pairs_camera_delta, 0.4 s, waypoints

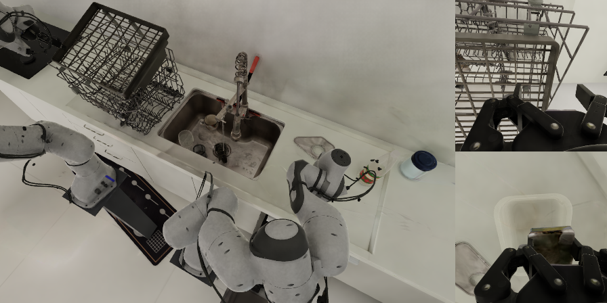R 355 153 1137, -6 39 92, -97 20 -15, 61. L -764 -477 1128, 22 6 97, -88 -41 22, 89. Camera 1370, 0 -51 -86

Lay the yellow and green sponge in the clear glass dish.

R: position x=+24 y=-9 z=+0 rotation rx=+2.3 ry=+2.3 rz=-1.1 grip=-39
